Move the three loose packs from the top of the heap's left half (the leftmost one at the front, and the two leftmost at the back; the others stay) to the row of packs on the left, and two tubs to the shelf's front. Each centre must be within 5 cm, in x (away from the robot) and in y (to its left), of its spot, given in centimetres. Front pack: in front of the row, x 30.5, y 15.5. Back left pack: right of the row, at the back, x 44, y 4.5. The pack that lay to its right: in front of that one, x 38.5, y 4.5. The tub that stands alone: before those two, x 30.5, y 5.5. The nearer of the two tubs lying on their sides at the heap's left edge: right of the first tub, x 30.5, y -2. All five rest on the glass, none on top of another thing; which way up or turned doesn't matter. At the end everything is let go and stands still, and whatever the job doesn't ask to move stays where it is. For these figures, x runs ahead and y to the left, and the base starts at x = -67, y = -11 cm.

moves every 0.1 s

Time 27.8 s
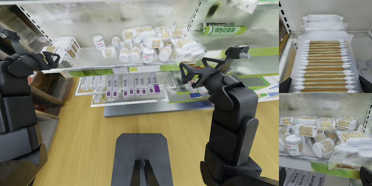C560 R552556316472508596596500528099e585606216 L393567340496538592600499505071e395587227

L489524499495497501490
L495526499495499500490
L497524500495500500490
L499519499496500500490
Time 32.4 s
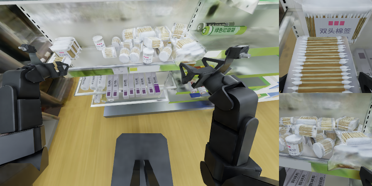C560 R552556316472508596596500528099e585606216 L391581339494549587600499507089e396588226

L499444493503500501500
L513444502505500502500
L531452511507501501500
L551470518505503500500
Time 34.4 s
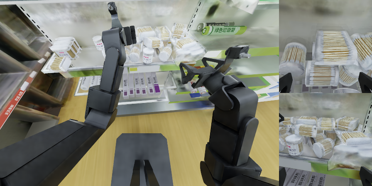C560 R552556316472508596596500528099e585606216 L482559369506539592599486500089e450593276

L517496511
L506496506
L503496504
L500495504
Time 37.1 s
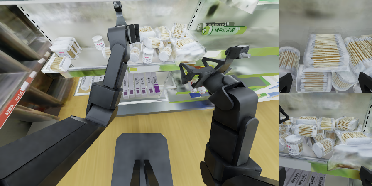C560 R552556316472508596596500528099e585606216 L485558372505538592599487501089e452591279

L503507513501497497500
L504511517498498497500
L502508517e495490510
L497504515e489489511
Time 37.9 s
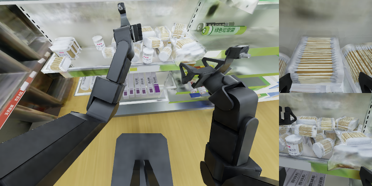C560 R552556316472508596596500528099e585606216 L488562380505538592599483502089e453587283

L493503508e488492506
L493503509e487491507
L492504511500500503500
L491504510
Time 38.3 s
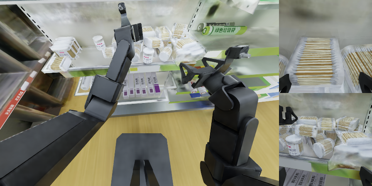C560 R552556316472508596596500528099e585606216 L489562381506538592598481501090e451586284

L490504510499498503500
L490504509499498503500
L489504509499499503500
L490504509499499503500
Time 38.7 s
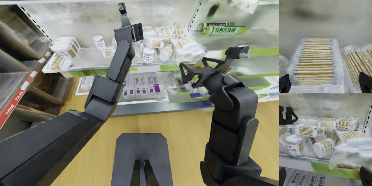C560 R552556316472508596596500528099e585606216 L489562381506538592598481501090e451586285

L490504509499499503500
L490504509499499503500
L489505509499499503500
L490504509499499503500
L489505509499499503500
L489504509499499503500
L489504509499499503500
L489505509499499503500
L489504509499499503500
L489505509499499503500
L489505509499499503500
L489504509499498503500
L489505509499498503500
L489504509499499503500
L489505509
L489505509499499503500
L489505509499499503500
L489504509499498503500
L489504509499498503500
L489505509499499503500
L489505509
L489505509499498503460
L489505509499498503460
L486504507500499503460e493496502
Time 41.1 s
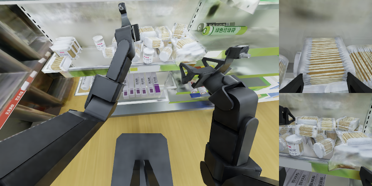C560 R552556316472508596596500528099e585606216 L489562381506538592598481502057e451586285

L489503506500499502460
L490503505499499502460
L490504505499499502473
L490505504499498502492
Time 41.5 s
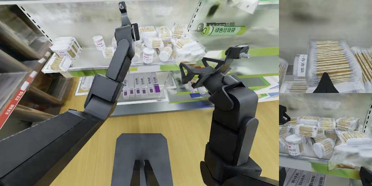C560 R552556316472508596596500528099e585606216 L489561382506537593598483501000e451585285

L490507503
L490506503
L490506503
L491505502
L491505502
L489495495502498501500
L487485487505498501500
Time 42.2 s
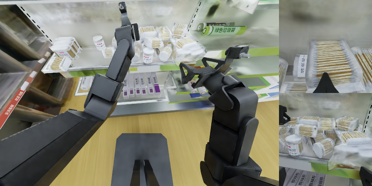C560 R552556316472508596596500528099e585606216 L488560382505536593599483501000e451585285

L487485488505498501500
L492490492504499501500
L497499495
L498500495
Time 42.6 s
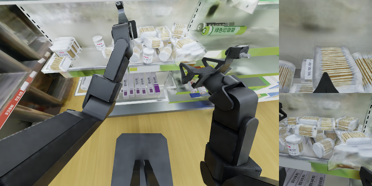C560 R552556316472508596596500528099e585606216 L486557381503533594599484502000e449585285

L498500495
L498500495
L498499497
L498498498
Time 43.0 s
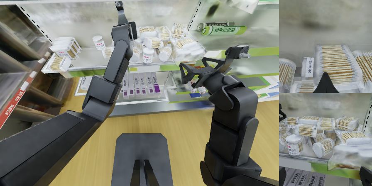C560 R552556316472508596596500528099e585606216 L486558380503533594599484502000e449586284

L499497499
L499498499
hold
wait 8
L501501495
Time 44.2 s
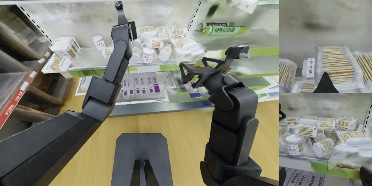C560 R552556316472508596596500528099e585606216 L485557379503532595599484503000e449587284

L501504491
L502504492
L501504496
L501503499
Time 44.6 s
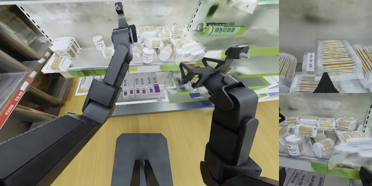C560 R552556316472508596596500528099e585606216 L486559377503533594599484502000e448588282

L502505499e495498500
L502505499e494497501
L502504503
L502503505
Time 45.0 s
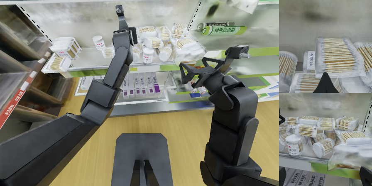C560 R552556316472508596596500528099e585606216 L486561377502531595599485503000e447588282

L503504506
L503505505
L502504504
L503502503
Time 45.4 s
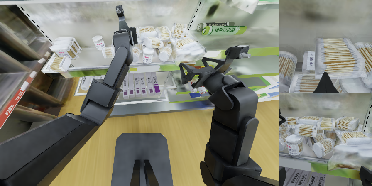C560 R552556316472508596596500528099e585606216 L486561377502531595599485503000e447588282

L503502503
L502501503
L501500502
hold
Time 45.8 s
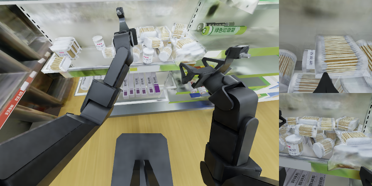C560 R552556316472508596596500528099e585606216 L486563378502533594599485503000e447588282

hold
hold
hold
hold
hold
hold
hold
L501498499
L501498500
L501498500
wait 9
L500499501
L500500503
L500500504
L500500505
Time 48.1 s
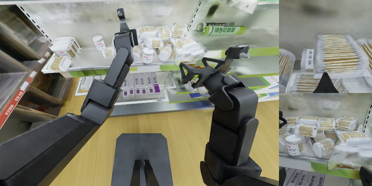C560 R552556316472508596596500528099e585606216 L486564378502533594599485503000e447588282

L500498505
L499497505
L499497505
L498497506
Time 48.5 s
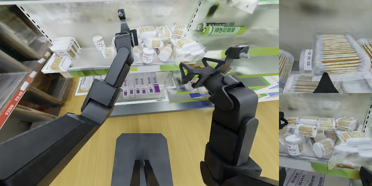C560 R552556316472508596596500528099e585606216 L487565380503533594599485503000e447588282

L499497506
L497496506500501499500
L495496505
L491496504501501500500
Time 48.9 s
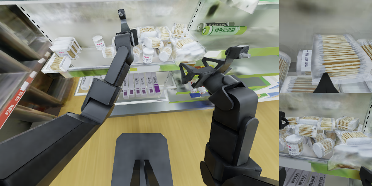C560 R552556316472508596596500528099e585606216 L488565381505534594599484500000e447588282

L489496503501502501500
L488496502
L484496502501501501500
L483496501501501501500
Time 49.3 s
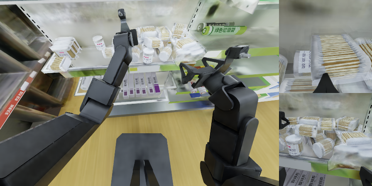C560 R552556316472508596596500528099e585606216 L488565381510534594599484495000e446588282

L481496501501501501500
L481496501
L479496501501499501500
L479496501501500501500
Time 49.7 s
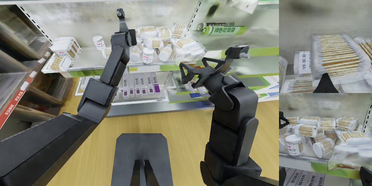C560 R552556316472508596596500528099e585606216 L487565381513534593598483492000e444587282

L477496501
L479496501
L481496501
L483495501
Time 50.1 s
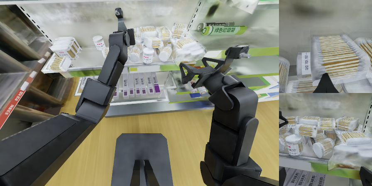C560 R552556316472508596596500528099e585606216 L486564381515533593598484490000e442587282

L483496501
L500500500500500500500
hold
hold
L497499500
L497499500
L497499500
L497499500
L497499500
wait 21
L498498500
L496498500
L494498499
L493498499
L493498500
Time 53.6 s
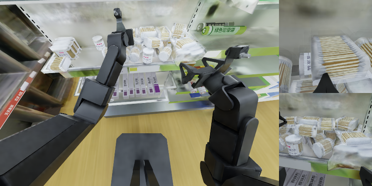C560 R552556316472508596596500528099e585606216 L484564381515533593598484490000e440587281

L492498500
L491497500
L490497500
L491497500
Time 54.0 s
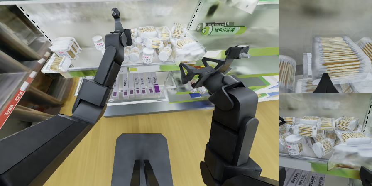C560 R552556316472508596596500528099e585606216 L482564380515533593598484490000e439587281

L491497500
L493497501
L495497501
L498497501
